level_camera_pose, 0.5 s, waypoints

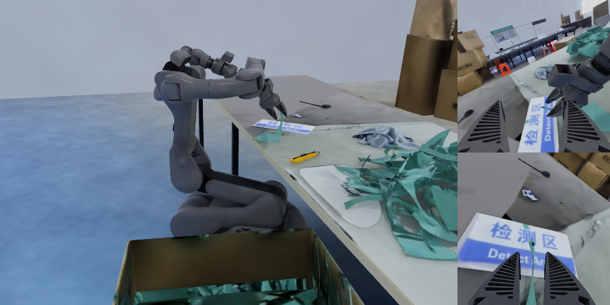R 272 544 2049, 49 72 49, 86 -32 -40, 49. L 138 374 2113, 92 34 -20, -30 29 -91, 119. Base. Camera 619, 0 34 94, 100 0 0
R568636762549572549586468460049 L534594778592534480470529409119 B500500500

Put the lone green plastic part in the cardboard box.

R570637763550572549586468460050
